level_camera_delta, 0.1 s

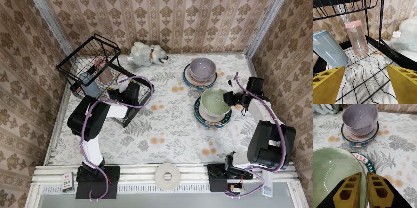R 339 833 518, -25 74 62, 96 8 29, 10. L -229 840 598, -51 28 81, 86 14 49, 88. Camera 948, -3 87 50, 100 3 0

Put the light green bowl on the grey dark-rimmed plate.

R501518496496503502490 L480491523516482500501
